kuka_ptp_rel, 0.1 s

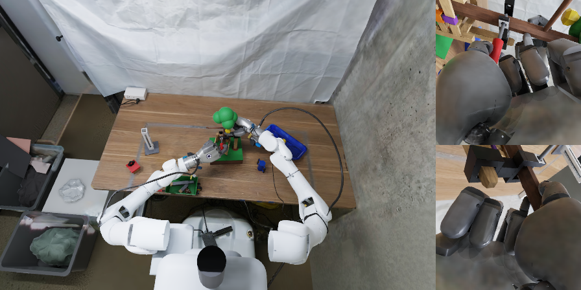R joints -28 -42 -33 -103 0 -8 24, 598 5 243, -9 75 -65, -99 -12 0, 20, tips -28 -151 233, -26 -180 234, -7 -141 131, 15 -145 126, 32 -145 125. L joints 45 50 39 -108 100 -3 31, 525 17 194, 85 -33 -42, 9 -68 73, 13, tips -45 150 234, -45 171 235, -17 134 146, 1 139 144, 16 149 121. Camera -128 5 1299, 51 3 -86, 8 -100 2

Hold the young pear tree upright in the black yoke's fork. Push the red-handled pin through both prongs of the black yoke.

R: GRIP(0.0)
L: PTP_REL {A1 -0.19, A2 -0.13, A3 0.04, A4 0.17, A5 0.00, A6 -0.07, A7 0.00}
L: GRIP(0.0)
